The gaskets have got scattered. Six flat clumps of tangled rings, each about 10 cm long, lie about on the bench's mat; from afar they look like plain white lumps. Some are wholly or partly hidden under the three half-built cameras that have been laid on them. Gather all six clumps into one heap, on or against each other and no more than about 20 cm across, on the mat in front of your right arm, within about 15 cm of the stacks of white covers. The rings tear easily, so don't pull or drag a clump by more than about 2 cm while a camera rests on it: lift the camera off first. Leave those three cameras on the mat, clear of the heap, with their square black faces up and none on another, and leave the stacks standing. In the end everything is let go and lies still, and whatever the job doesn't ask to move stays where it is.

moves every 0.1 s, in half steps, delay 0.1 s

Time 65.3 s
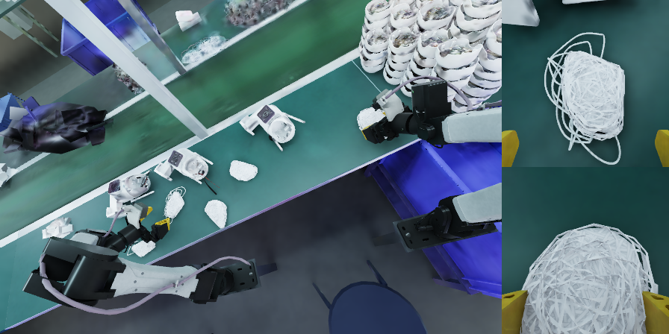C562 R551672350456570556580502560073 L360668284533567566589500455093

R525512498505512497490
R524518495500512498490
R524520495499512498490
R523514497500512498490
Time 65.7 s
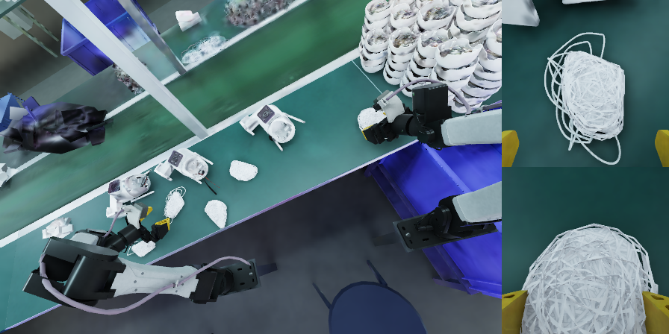C562 R551673350457569558581502559073 L360668284533567566589500455093

R521506499501510496490
R521504499501510496490
R521502499501510496490
R521502499501510496490
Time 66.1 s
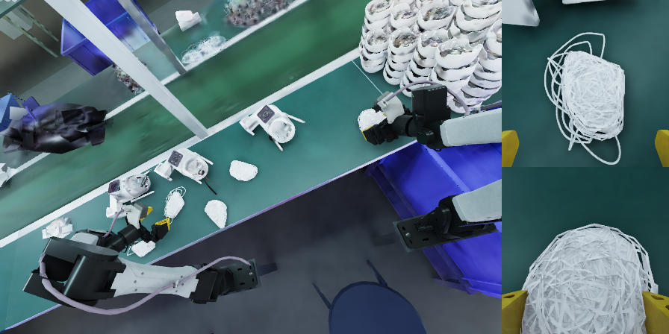C562 R552674350457569558582502558073 L360668284533567566589500455093

R517500498502508499490
R510496500
R508496500
R506496501
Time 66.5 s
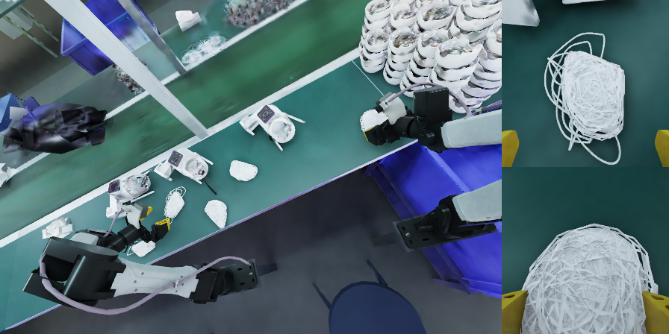C562 R553675350459570559583501556072 L360668284533567566589500455093

R504496501
R501496502
hold
R498496501
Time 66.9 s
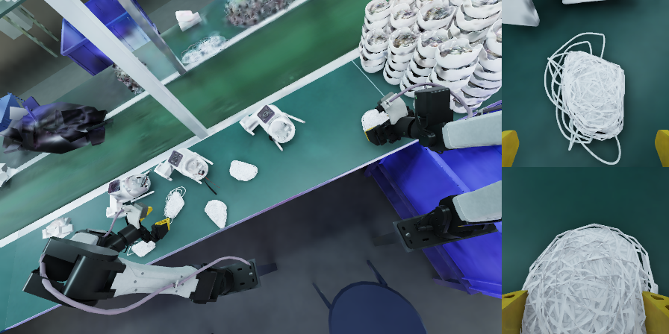C562 R554674350461570560584501554072 L360668284533567566589500455093

R498496501
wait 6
R498498500500498500522
R498498500500498500522
R498498501500498500518
